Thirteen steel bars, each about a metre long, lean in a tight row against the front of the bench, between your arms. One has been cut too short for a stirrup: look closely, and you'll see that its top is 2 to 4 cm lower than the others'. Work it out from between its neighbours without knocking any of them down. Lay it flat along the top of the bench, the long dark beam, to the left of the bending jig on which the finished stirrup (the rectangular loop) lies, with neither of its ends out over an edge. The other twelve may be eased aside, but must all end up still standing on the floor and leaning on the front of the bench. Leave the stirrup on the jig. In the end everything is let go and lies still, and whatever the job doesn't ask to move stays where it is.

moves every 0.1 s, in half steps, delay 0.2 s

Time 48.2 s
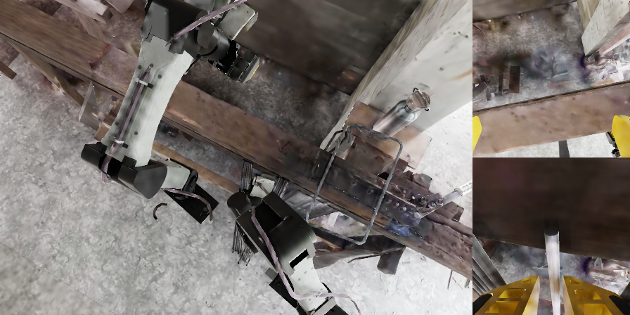C572 R519735302524556580596500472016 L498644355532586540577501436094

R510496507
R510496507
R510496507
R510496507
R510496507
R510496507
R510496507
R510496507
R510496507
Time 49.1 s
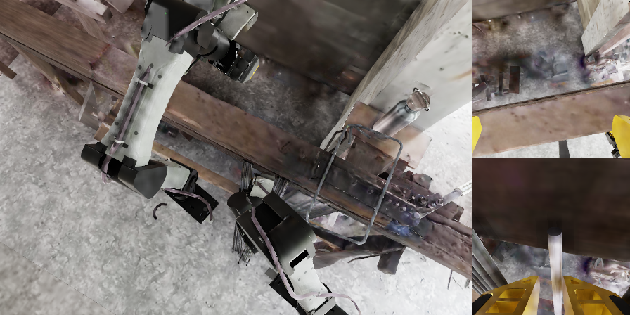C572 R519735302523556580596500472016 L498644355532586540577501436094

R508498504
R504500502
hold
hold
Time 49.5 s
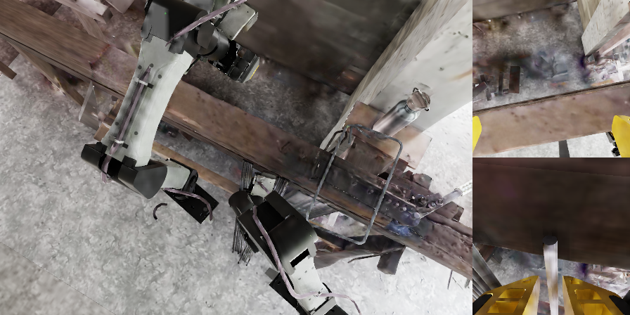C572 R520735303524555580596499472016 L498644355532586540577501436094

hold
hold
hold
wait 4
R502498499498500501484
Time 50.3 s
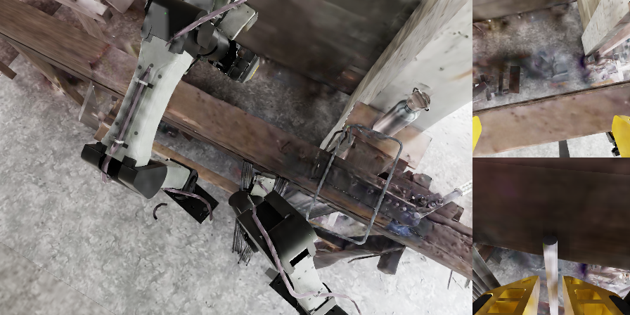C572 R520735303524555580596498472016 L498644355532586540577501436094

R502498499498500501484
R498498501500500503494
R497498500500500503494
R491494487502500503494
